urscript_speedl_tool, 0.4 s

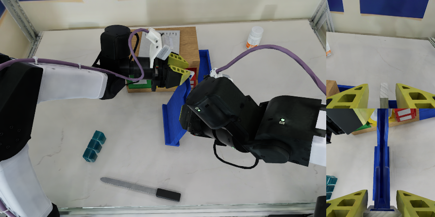R 50 454 272, -33 71 62, 92 40 4, 28. L 38 443 403, 99 16 6, 8 -8 -99, 26. Camera 619, -4 84 54, 100 5 0

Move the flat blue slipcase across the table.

speedl(in_tool([0.005, 0.004, -0.004, -0.03, 0.01, 0.02]), a=5) # right
rq_move(255) # right
speedl(in_tool([0.005, -0.011, -0.099, 0.04, -0.02, 0.03]), a=5) # left
rq_move(180) # left
